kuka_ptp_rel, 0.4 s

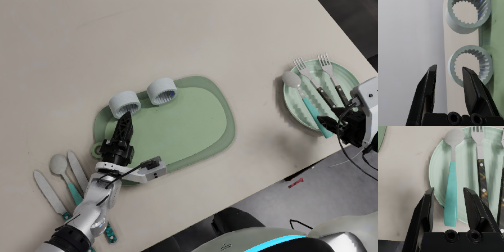R joints -3 -119 76 -17 104 -35 19, 209 -333 86, 77 10 -63, 11 -99 -2, 33. L joints -40 56 -73 -3 26 15 22, 366 64 79, 82 -56 -9, -3 12 -99, 29. Camera 86 39 675, 34 -14 -93, -38 -92 0

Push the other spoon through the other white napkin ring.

R: PTP_REL {A1 -0.26, A2 0.10, A3 -0.13, A4 0.20, A5 -0.07, A6 0.43, A7 0.10}
R: GRIP(33.3)
L: GRIP(28.8)
